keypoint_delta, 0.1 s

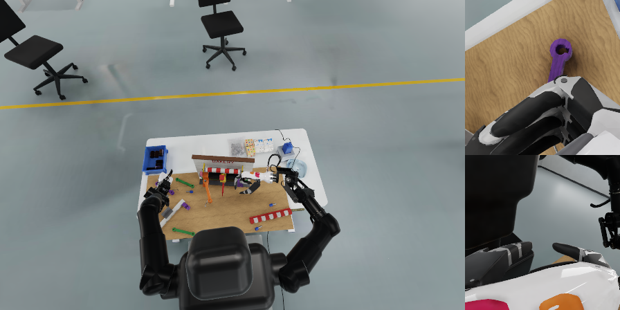R 25 921 325, -67 23 -71, -74 -25 62, 23, tips -25 121 188, -26 166 195, -32 130 140, -50 131 137, -69 135 136. L -424 1251 465, -38 91 -16, 28 28 92, 31, tips 25 121 190, 26 172 195, 33 132 138, 50 134 137, 68 137 134. Camera 1314, 0 87 49, 100 0 0

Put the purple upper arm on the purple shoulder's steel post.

R500500500503502497496499503t500500500i500499500 L500511500498500496501502505t500501500i500499500
